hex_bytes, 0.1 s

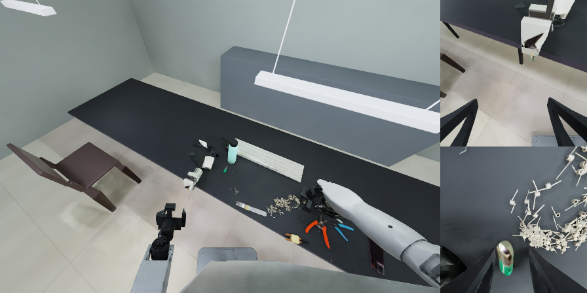R 525 903 260, 1 100 -1, -81 1 58, 41. L -237 780 170, -7 63 78, 99 13 -1, 89. Base. Camera 916, 0 80 60, 100 0 0

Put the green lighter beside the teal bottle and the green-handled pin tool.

7F58017FD7FD7F880A87480080080080080080001E800800800
